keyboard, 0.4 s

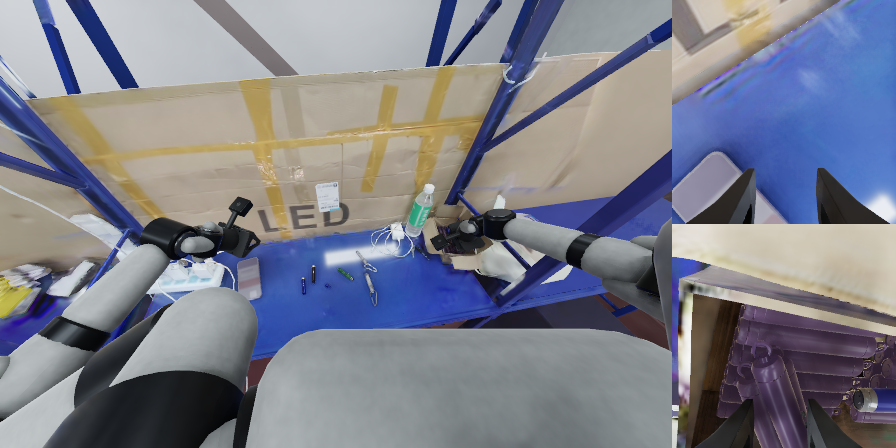R 428 597 461, 19 97 18, -22 -13 97, 23. L -245 477 395, 28 77 58, 91 -1 -42, 26. Base. Camera 652, 0 72 70, 100 1 0

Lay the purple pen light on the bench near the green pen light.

R> d1 f1 w1 x23 L> x1
